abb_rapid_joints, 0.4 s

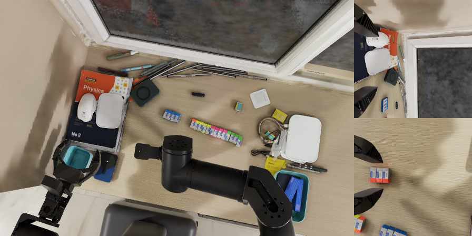R joints -90 -25 107 -110 -50 72 29, 380 -69 31, 0 0 -100, 99 11 0, 53. L joints 46 12 6 -148 12 22 -2, 363 225 146, 95 -15 -26, -16 -99 2, 94. Camera 360 -81 1178, 13 3 -99, 19 -98 0
T_ROB_R: MoveAbsJ [-90.1,-24.9,106.8,-110.4,-49.7,71.8,29.3], vmax, fine, tool0;
T_ROB_R: g_MoveTo 52.7;
T_ROB_L: MoveAbsJ [45.9,11.8,6.3,-147.9,11.7,22.5,-2.3], vmax, fine, tool0;
T_ROB_L: g_MoveTo 94.4;

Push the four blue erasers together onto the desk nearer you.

T_ROB_R: MoveAbsJ [-100.4,-18.2,124.0,-101.7,-27.8,41.6,47.0], vmax, fine, tool0;
T_ROB_R: g_MoveTo 93.7;
